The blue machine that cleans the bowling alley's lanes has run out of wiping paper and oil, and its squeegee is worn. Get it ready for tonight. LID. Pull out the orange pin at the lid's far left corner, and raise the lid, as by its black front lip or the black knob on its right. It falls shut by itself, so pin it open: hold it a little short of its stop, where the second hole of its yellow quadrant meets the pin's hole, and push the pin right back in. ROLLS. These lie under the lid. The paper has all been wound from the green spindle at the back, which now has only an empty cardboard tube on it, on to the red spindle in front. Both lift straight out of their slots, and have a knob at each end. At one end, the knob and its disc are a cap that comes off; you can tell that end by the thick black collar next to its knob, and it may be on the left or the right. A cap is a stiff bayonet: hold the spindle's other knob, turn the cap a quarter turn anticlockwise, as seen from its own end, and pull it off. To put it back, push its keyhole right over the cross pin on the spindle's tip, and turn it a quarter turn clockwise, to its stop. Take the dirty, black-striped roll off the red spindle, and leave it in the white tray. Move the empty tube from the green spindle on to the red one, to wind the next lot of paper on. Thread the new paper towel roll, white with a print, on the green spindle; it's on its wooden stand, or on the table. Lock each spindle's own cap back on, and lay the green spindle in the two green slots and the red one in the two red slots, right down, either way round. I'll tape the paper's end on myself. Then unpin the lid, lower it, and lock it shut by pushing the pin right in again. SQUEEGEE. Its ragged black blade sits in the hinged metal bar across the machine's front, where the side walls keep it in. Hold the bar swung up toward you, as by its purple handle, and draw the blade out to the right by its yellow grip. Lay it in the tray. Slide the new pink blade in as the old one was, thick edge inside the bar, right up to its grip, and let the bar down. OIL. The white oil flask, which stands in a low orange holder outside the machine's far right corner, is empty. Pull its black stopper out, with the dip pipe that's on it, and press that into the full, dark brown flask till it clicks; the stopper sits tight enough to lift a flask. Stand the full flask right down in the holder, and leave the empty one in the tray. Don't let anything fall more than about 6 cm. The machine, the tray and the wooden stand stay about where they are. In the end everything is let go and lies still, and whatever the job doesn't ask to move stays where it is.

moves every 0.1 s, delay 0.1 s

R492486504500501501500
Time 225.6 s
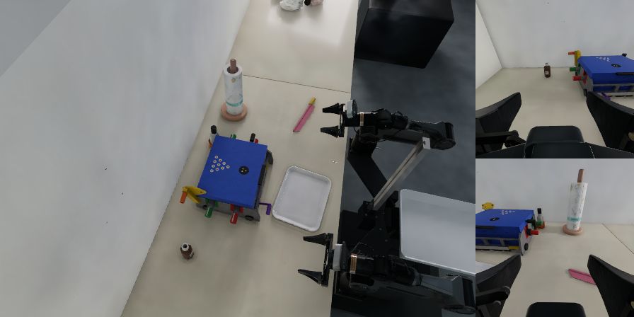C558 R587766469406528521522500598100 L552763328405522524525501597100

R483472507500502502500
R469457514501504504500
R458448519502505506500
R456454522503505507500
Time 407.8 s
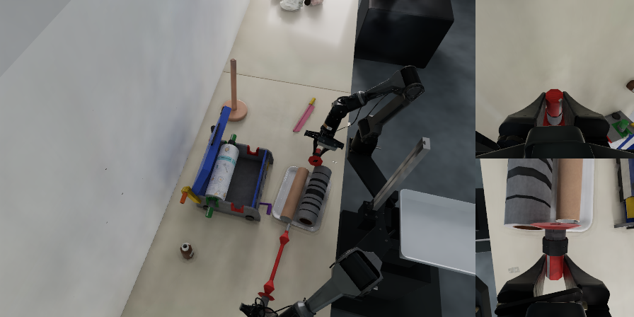C558 R584794442479594474408489537023 L518791289489594531411477539023

R476494509501503509490 L489504502
R476493509501503509490 L489504501499501501490
R476493509502503509490 L489503501
R476493510502503509490 L489503501
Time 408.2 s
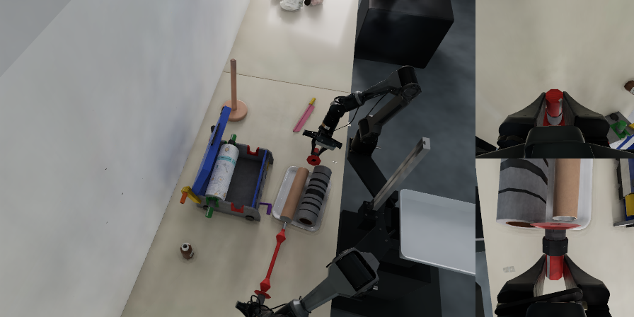C558 R583796444479594474407489536023 L515791290489594531411477539023

R477491508502504509490 L492503500
R477490507501504509490 L494503499
R478489506501504509490 L496502498
R479489505501504509490 L497502498
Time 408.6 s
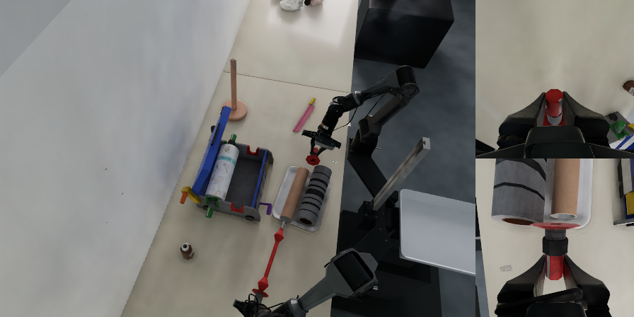C558 R582796444478594474407488536023 L513792291489594532411477539023

R479489505501504509490 L497502497
R479488505501504509490 L497502497
R481489505501503508490 L498502498
R485490503501502506490 L499501499
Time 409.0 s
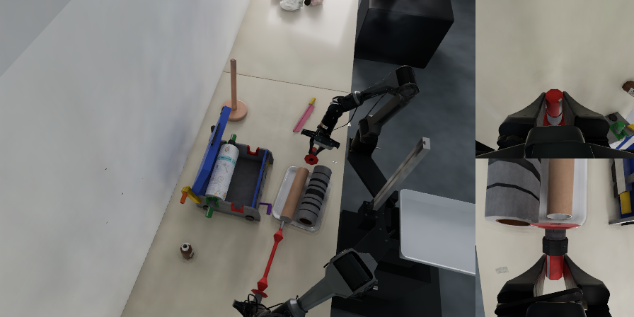C558 R579796445474593475409485538023 L513792291489594531411476539023

R490493502501501504490
R495496501
R499498500
hold
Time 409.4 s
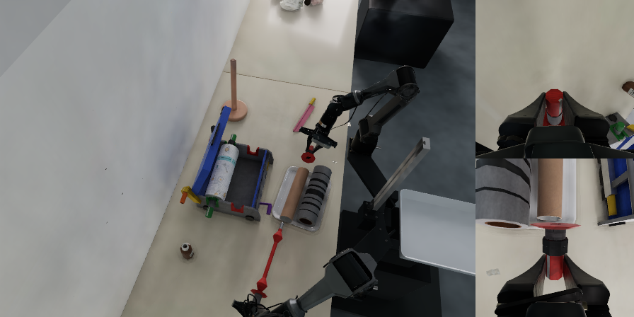C558 R577794446470592476410481538023 L512792291488594531411476539023

hold
hold
hold
hold
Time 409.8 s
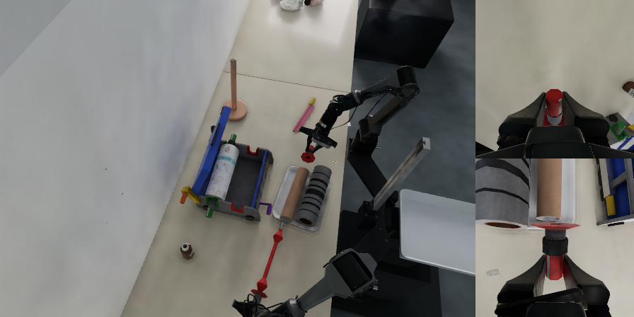C558 R577794446470592476410481539023 L513792291489594531411477539023

R500504498505500498490 L502501504500501500490
R499508497509500496490 L505502508
R498512496513501494490 L508503514
R498516497515503493490 L512504520500502500490
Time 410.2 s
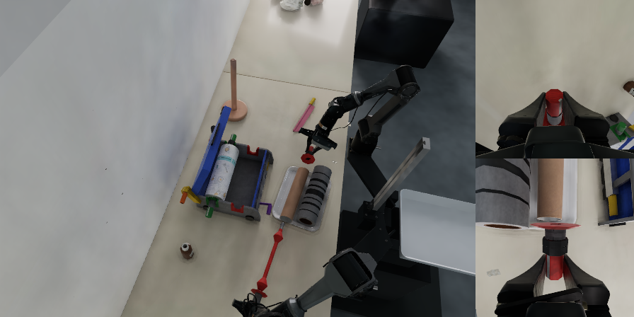C558 R577795445472594481409481537023 L513793292489595531411477540023

R498514495512503494490 L513503527
R498510494509502496490 L514503532
R498506495505501497490 L514504535
R499504497503500498490 L514504535
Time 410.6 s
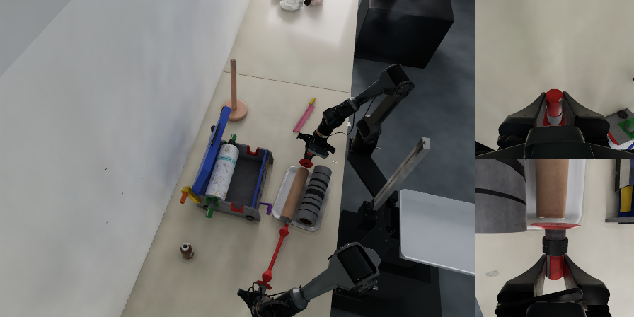C558 R576798443477597494409481537023 L517794300490595530413477543023

R501504500 L515504536
R503504500 L515503537502497500490
R503504500 L516506539503497499490
R503504500 L517510540504497499490
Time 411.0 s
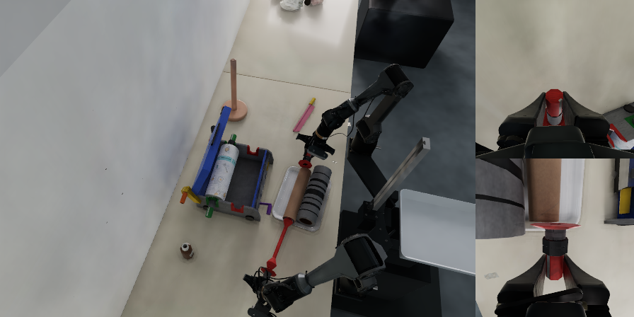C558 R575798443477597495409480537023 L522796311490595530413477543023

R502503501 L516511536505498499490
R502502501 L516511536505498499490
L516511537505498499490
L517511539505498498490
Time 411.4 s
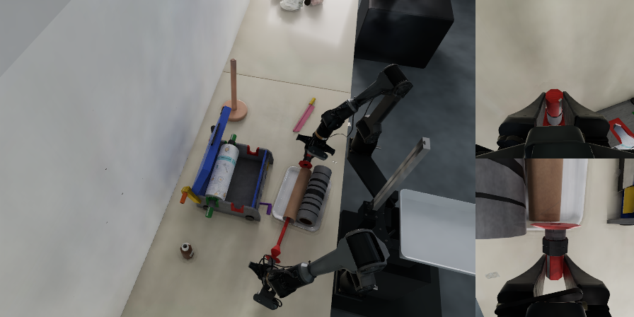C558 R576799443479598496409482537023 L526800323492594534412477542023

L517509541505498498490
L518507541504498499490
L519506542503498499490
L514504529502497499490
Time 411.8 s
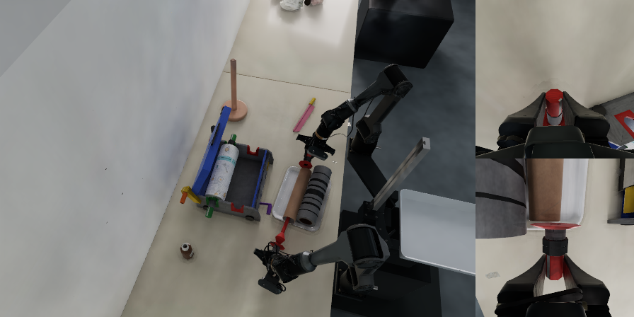C558 R576799443479598496409482537023 L532803338493592538412477542023

L514503529502497499490
L515502532502497499490
L513502527502497499490
L514501527502497499490
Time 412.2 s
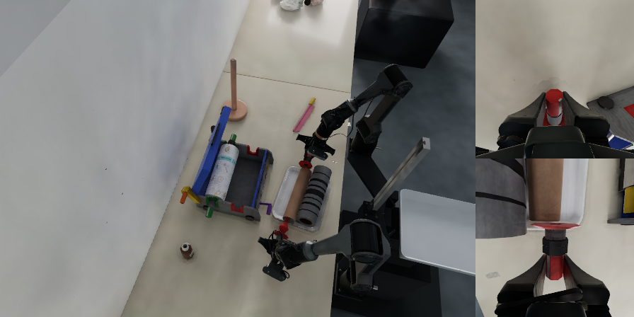C558 R576799443479598496409482537023 L536804348494592539412477542023

L515501529
L517501533
L517501534
L514502522501497498490
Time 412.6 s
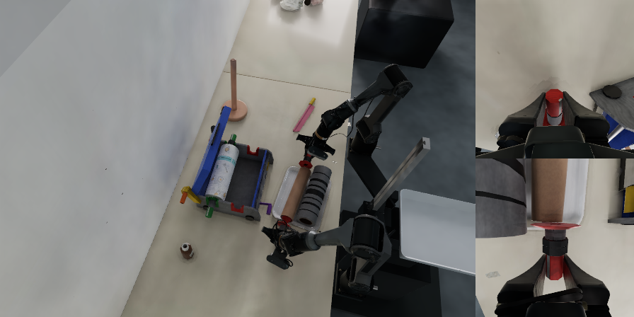C558 R576799443479598496409482537023 L539805356493592539412476541023

L509501510500497498490
R500494502 L505494502
R501487505499501501490 L505487500500498499490
R502480506 L504480499
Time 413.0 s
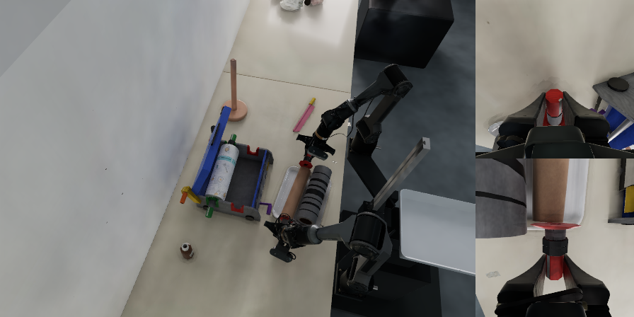C558 R576799443479598496409482537023 L542804361493592539411477539023

R501475507 L503476500
R502474507 L503475501
R502474507 L503475500
R503473507 L501474500
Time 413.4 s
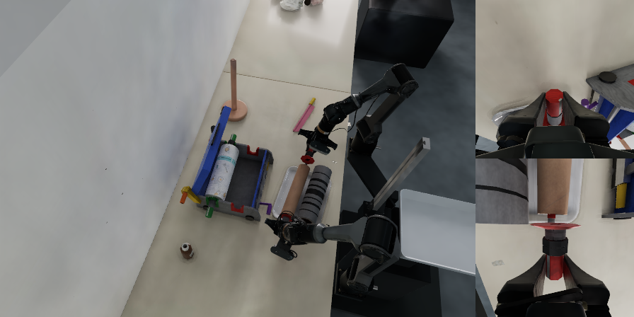C558 R577792446479598497409482536023 L541797361492592539411476539023

R504473507499502501490 L500473499501501499490
R505473506499503501490 L497472499501502501490
R506473505498505501490 L494471498501503502490
R508476503498506501490 L489471498501505503490
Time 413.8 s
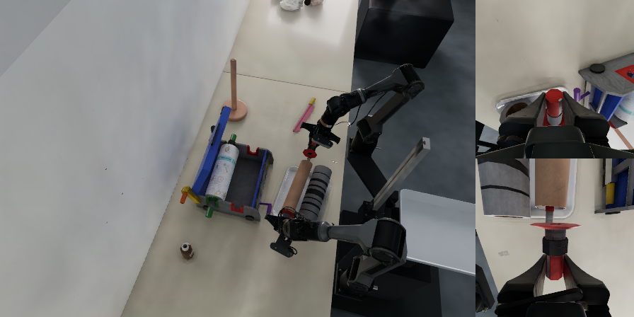C558 R579785448479598497409482538023 L540789361492591540413475541023

R509478501498507502490 L486471498501506504490
R510485498497509502490 L482474497501508505490
R510490497497510502490 L480476497501509506490
R509495493496510503490 L478478497501510507490
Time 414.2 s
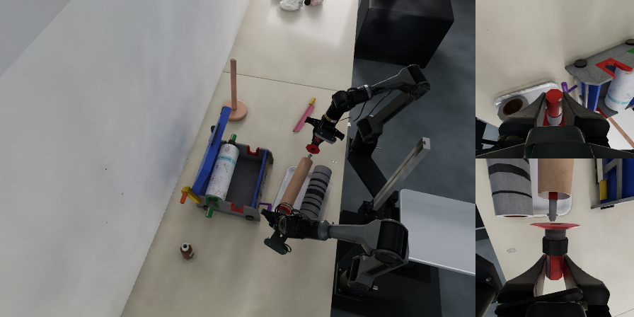C558 R582779449478597496413482546023 L534780361489590542418468548023

R508500490496510503490 L478481498501510506490
R507504486498511506490 L478483498501510506490
R504505484501511510490 L478484498501510506490
R501505482502512513490 L478483498501510506490
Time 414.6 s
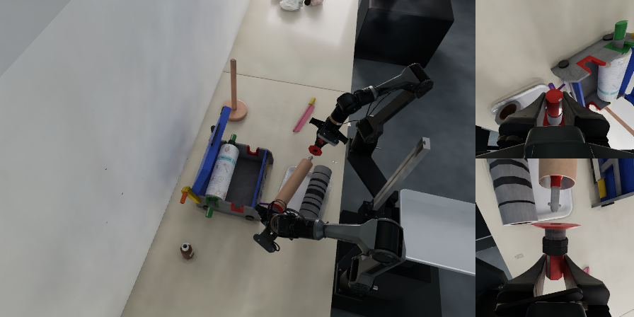C558 R584779445475597497418480554023 L526774361486589543426462555023

R499505481503512514490 L478483498501510506490
R498505480503513514490 L478482499502510505490
R497504481503513513490 L480483499502510505490
R497503487502510510490 L487488500502507503490
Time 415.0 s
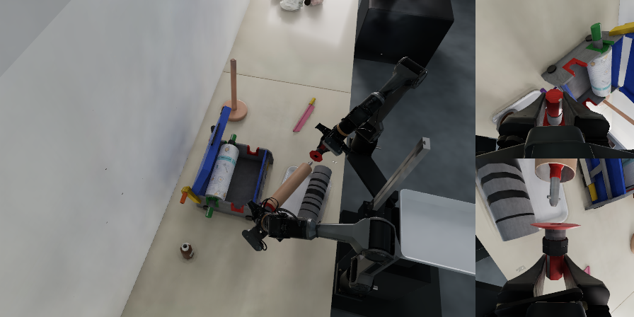C558 R585781439461592505429466561023 L518769360484588545437456564023

R497504490502509508490 L490490500502506502490
R498505492503507506490 L491490500502505502490
R498504492503507506490 L490490500502504502490
R498503493503506506490 L491491500502504502490
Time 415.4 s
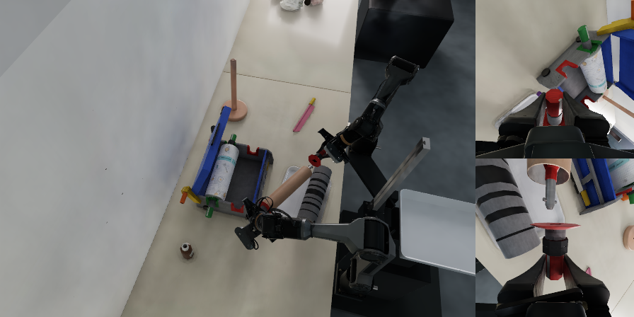C558 R584782434454588511437459566023 L513766360484587547444453568023

R499502497502505504490 L495494500502502500490
R498501497502504504490 L497494500502502500490
R498501496503504505490 L497494500502502500490
R497501495503504505490 L495493500502503501490
